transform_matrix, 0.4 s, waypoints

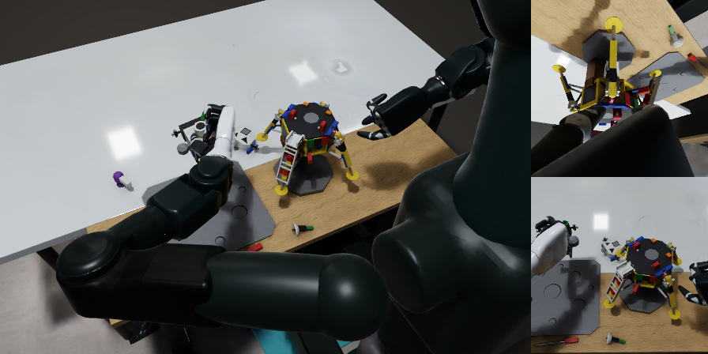R 366 -105 237, 48 45 -75, -64 77 4, 29, tips -30 56 214, -22 101 208, -28 67 143, -46 80 131, -69 89 130. L 519 204 233, 88 12 -46, 21 -97 14, 28, tips 7 69 218, 1 117 214, 16 73 153, 34 84 140, 58 94 142. Camera -140 383 901, 56 -28 -78, -45 -89 0
right matrix: -0.597 -0.642 0.481 0.366 -0.464 0.765 0.446 -0.105 -0.655 0.043 -0.755 0.237; gripper: 0.029; thumb: -0.030 0.056 0.214; index: -0.022 0.101 0.208; middle: -0.028 0.067 0.143; ring: -0.046 0.080 0.131; little: -0.069 0.089 0.130
left matrix: 0.430 0.209 0.878 0.519 0.220 -0.968 0.123 0.204 0.876 0.141 -0.462 0.233; gripper: 0.028; thumb: 0.007 0.069 0.218; index: 0.001 0.117 0.214; middle: 0.016 0.073 0.153; ring: 0.034 0.084 0.140; little: 0.058 0.094 0.142

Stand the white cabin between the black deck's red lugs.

right gripper: 0.036; thumb: -0.030 0.057 0.214
left matrix: 0.470 -0.251 0.846 0.495 -0.010 -0.960 -0.279 0.110 0.883 0.123 -0.454 0.293; gripper: 0.000
